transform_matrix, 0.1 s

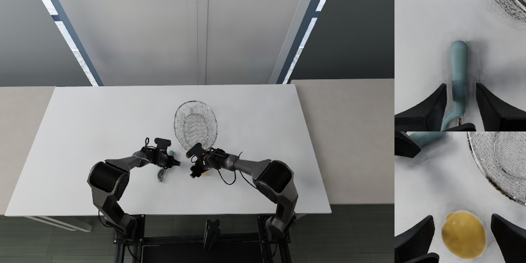R 267 7 49, 26 31 -91, 75 -67 -1, 74. L 290 160 29, 27 -16 -95, -27 -96 9, 40. Camera -150 5 1058, 51 1 -86, 0 -100 -1
right matrix: 0.611 0.746 0.264 0.267 0.678 -0.665 0.313 0.007 0.409 -0.012 -0.912 0.049; gripper: 0.074
left matrix: 0.923 -0.275 0.271 0.290 -0.237 -0.958 -0.163 0.160 0.304 0.086 -0.949 0.029; gripper: 0.040

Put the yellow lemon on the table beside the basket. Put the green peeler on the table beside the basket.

right matrix: 0.612 0.747 0.260 0.261 0.682 -0.665 0.305 0.001 0.400 -0.009 -0.916 0.083; gripper: 0.075
left matrix: 0.923 -0.272 0.273 0.285 -0.233 -0.958 -0.165 0.164 0.307 0.089 -0.948 0.064
